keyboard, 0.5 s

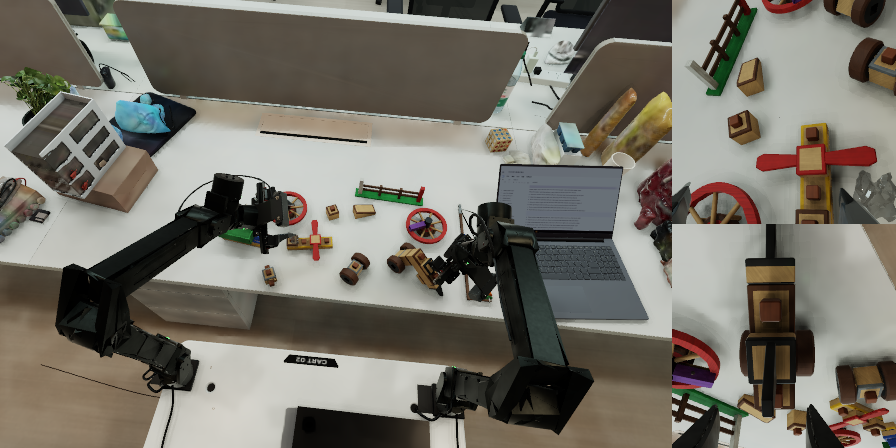R 265 752 362, -27 92 28, -72 0 -70, 44. L -96 740 465, 79 54 30, 10 36 -93, 74. Camera 888, 2 85 52, 100 -2 0

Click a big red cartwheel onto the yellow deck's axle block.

R> d1 r1 e1 L> a107 f45 w27 k14 e9 j20
